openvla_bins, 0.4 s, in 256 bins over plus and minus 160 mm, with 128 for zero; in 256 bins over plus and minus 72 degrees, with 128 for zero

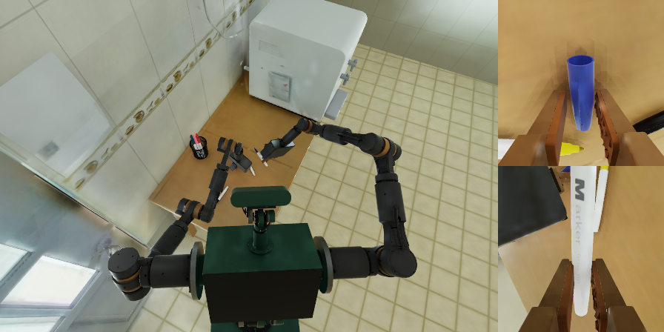R 78 -26 1246, -51 52 69, 73 -15 66, 9. L -58 -9 1367, -5 24 97, -75 -65 12, 17. Camera 1204, 1 -49 -87

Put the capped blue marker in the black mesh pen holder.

128 128 128 128 128 128 0 129 124 121 128 128 128 0
